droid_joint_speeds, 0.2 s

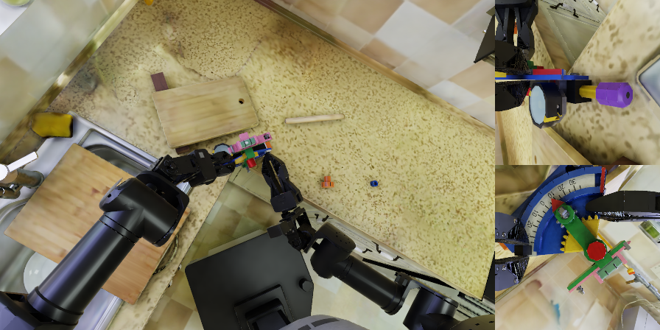R joints 13 -22 32 -102 31 11 -34, 460 -143 61, 100 3 1, 1 -68 73, 14. L joints -74 37 -90 -88 -133 -24 36, 483 -29 83, 3 -70 -71, 100 3 1, 6. Camera 363 79 799, 13 -20 -97, -36 -92 14

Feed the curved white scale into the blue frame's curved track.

[0.00, 0.04, -0.01, 0.07, -0.11, -0.13, -0.03, 1.00, 0.00, 0.00, 0.00, 0.00, 0.00, 0.00, 0.00, 1.00]
